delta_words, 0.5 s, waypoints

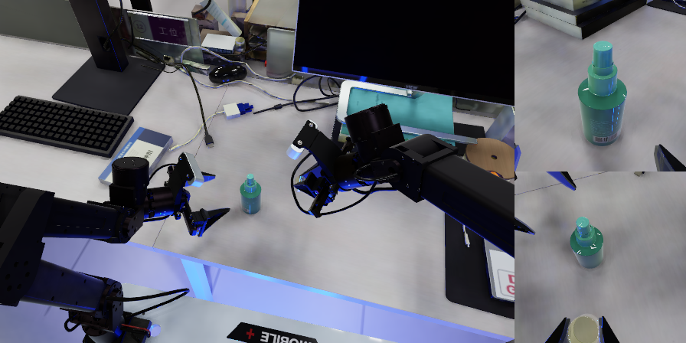R 84 559 397, -62 71 33, 48 1 88, 20. L -85 644 426, 87 32 37, 39 -1 -92, 87. Camera 725, 0 80 60, 100 0 0

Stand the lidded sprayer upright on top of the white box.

R right 0 tipaway 0 close 20 L right 8 down 4 near 4 cw 1 tipright 1 open 1
